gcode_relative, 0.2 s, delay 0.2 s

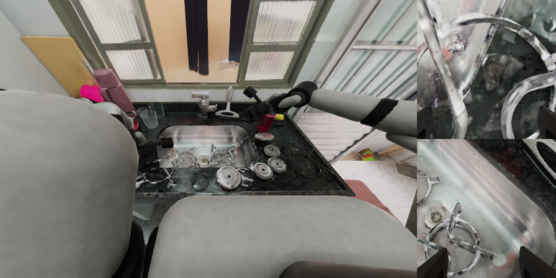R 547 -119 148, 46 54 -71, 76 -66 -1, 53. L 337 280 47, 2 -16 -99, -92 -40 5, 75. Base. Camera 64 58 488, 69 -1 -72, 0 -100 1

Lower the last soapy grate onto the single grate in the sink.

T1 G91 G1 X0.0 Y0.0 Z0.0 A0.0 B0.0 C0.0 S53.5
T2 G91 G1 X0.9 Y-0.1 Z-1.0 A-0.1 B-0.1 C0.0 S21.2
